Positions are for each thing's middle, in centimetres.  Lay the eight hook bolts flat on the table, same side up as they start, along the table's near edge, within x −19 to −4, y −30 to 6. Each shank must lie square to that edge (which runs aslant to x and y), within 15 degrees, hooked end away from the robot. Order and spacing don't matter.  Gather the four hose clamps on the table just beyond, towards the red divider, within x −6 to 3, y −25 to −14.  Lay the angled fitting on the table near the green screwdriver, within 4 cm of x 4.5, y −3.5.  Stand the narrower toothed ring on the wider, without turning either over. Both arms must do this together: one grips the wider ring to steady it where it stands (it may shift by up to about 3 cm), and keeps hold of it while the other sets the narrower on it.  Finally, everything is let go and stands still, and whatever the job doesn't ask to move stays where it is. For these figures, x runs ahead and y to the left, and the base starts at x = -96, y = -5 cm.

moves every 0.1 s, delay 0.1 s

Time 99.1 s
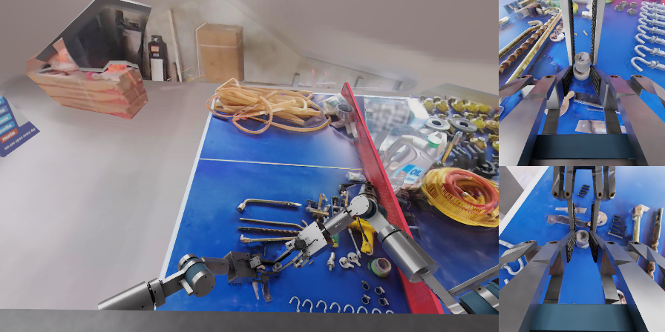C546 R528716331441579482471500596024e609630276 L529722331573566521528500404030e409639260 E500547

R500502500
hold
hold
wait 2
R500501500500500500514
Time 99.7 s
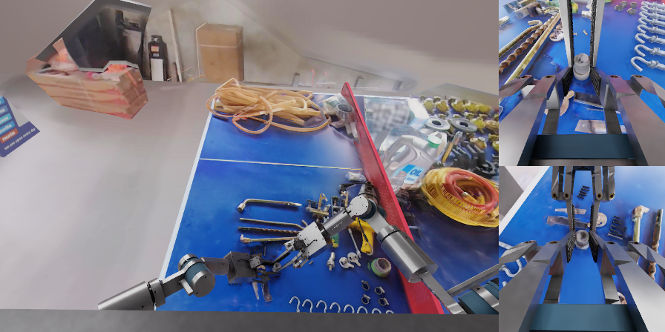C546 R528716331440578482471500596024e609630276 L529722331572566521528500404030e409639260 E500547

R500501500500500500513
R500500500500500500510
hold
hold
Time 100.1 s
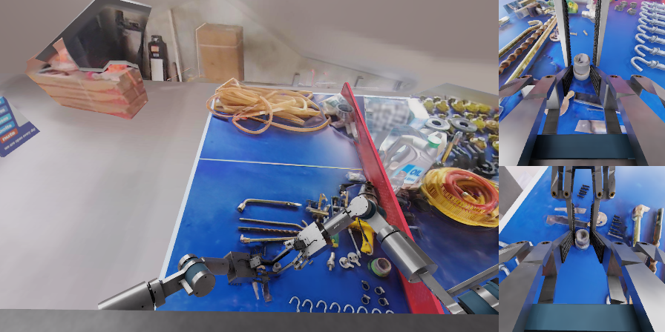C546 R528716331441578482471500596035e609630276 L529722331573566521528500404030e409639260 E500547

hold
R502497501
R505494502
R511486503
R516480505
R521474507
R523470507
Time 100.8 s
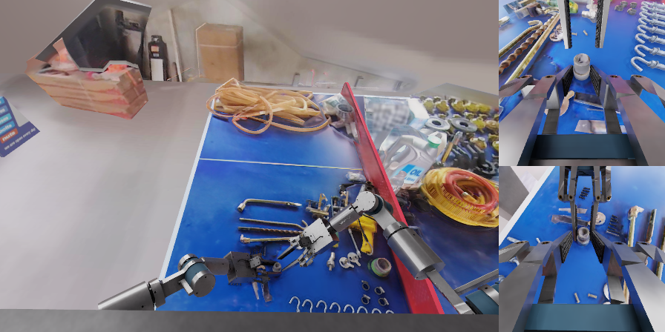C546 R533710331441579482471500596035e612629276 L529722331573566521528500404030e409639260 E500547

R524470508 L500500499500500500518
R523470508 L500500500500500500518
R519476506 L500500500500500500513
R515481505
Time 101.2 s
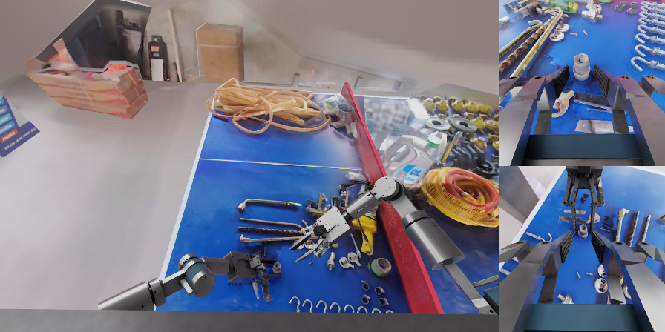C546 R542698334441579482471500596035e619626278 L529722331573566521528500404045e408639260 E500547

R508489503 L497498499
R504494502 L495497498
R501497500 L489490496
R501499500 L483484495
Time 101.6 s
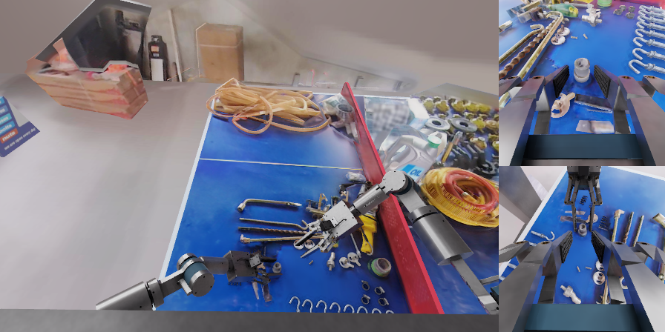C546 R546693335441579482471500596035e621625278 L527718330573565521528500404046e405640259 E500547

L476475493
L471468491
L472470490
L474473491
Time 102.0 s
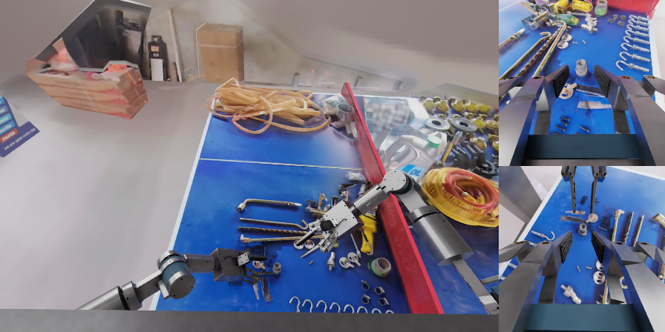C546 R546693335441579482471500596035e621625278 L517706327573565521528500404046e396640254 E500547

L481481494
L488488496
L495495498
L498499500
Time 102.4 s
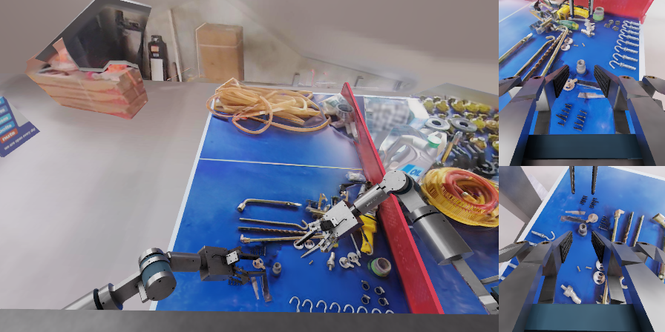C546 R546693335441579482471500596035e621625278 L512700326573565521528500404046e390640251 E500547

hold
hold
hold
hold
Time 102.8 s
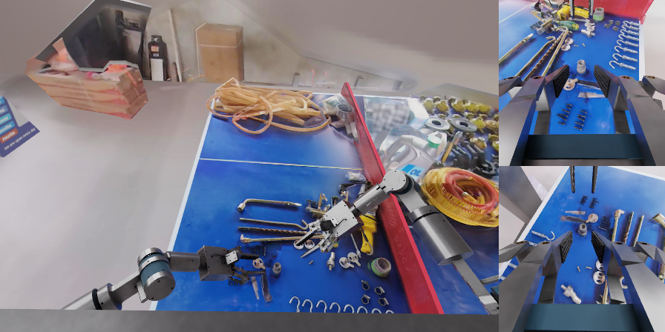C546 R546693335441579482471500596035e621625278 L512700326573565521528500404046e390640251 E500547

hold
hold
hold
hold
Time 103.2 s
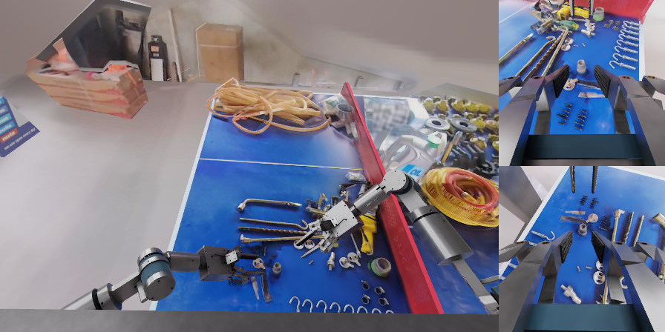C546 R546693335441579482471500596035e621625278 L511700326573565521528500404046e390640251 E500547

hold
hold
hold
hold
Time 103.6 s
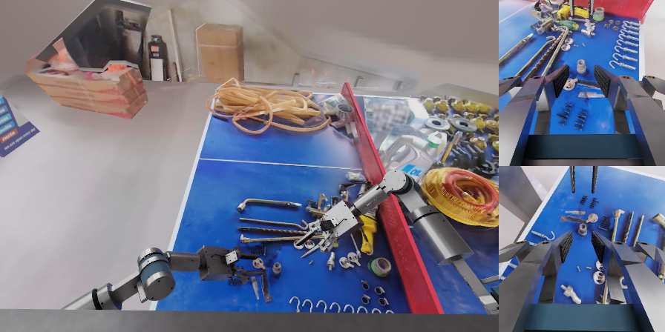C546 R546693335441579482471500596035e621625278 L511700326573565521528500404046e390640251 E500547

done
